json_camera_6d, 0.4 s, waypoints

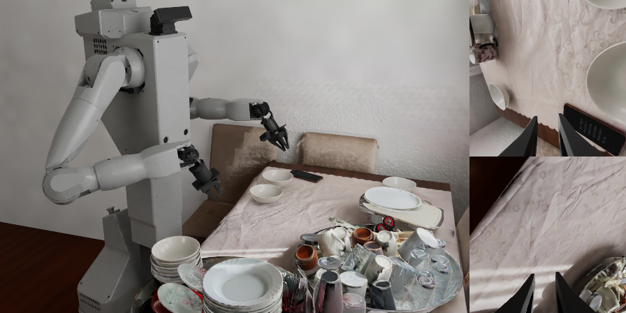R -64 146 1827, 47 75 47, 79 -59 14, 20. L 232 -40 2250, 54 84 -7, -62 46 63, 20. Camera 935, 0 -94 -34
{"right": {"position": [-0.064, 0.146, 1.827], "rotation": [-0.388, -0.308, 0.869, 0.793, -0.592, 0.145], "gripper": 0.020}, "left": {"position": [0.232, -0.040, 2.250], "rotation": [-0.565, 0.294, -0.771, -0.625, 0.458, 0.632], "gripper": 0.020}}

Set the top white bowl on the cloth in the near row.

{"right": {"position": [-0.157, 0.169, 1.710], "rotation": [-0.098, -0.351, 0.931, 0.860, -0.500, -0.098], "gripper": 0.020}, "left": {"position": [0.232, -0.040, 2.250], "rotation": [-0.564, 0.295, -0.771, -0.624, 0.459, 0.633], "gripper": 0.020}}
